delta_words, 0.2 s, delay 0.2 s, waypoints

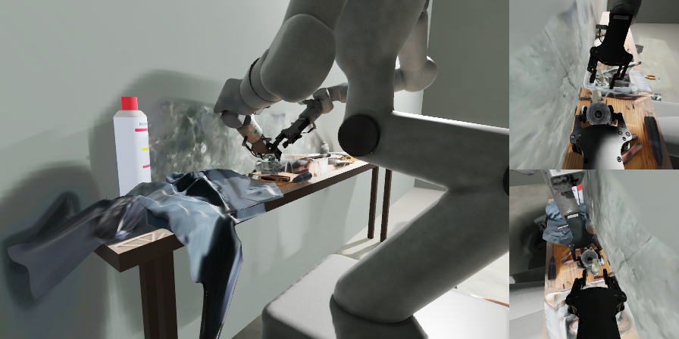R 96 94 1027, -66 57 -49, -60 -1 80, 40. L 51 132 977, 40 57 72, 88 0 -48, 52. Camera 200, 0 18 98, 100 0 0

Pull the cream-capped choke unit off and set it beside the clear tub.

R left 17 down 10 near 6 ccw 1 open 1 L down 2 near 2 tipaway 0 close 41
